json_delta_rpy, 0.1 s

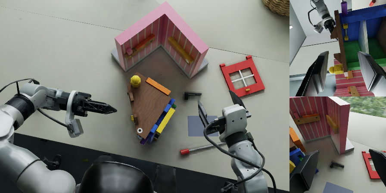R 304 -169 170, 84 46 -28, 48 -88 1, 79. L 225 87 141, 1 -100 -1, 18 1 -98, 45. Camera 77 -32 936, 25 5 -97, 20 -98 0

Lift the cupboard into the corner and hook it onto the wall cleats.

{"right": {"grip": 0.96}, "left": {"position": {"x": -3.5, "y": -1.0, "z": 1.4}, "rotation": {"roll": 0.3, "pitch": 0.0, "yaw": 0.2}, "grip": 0.53}}
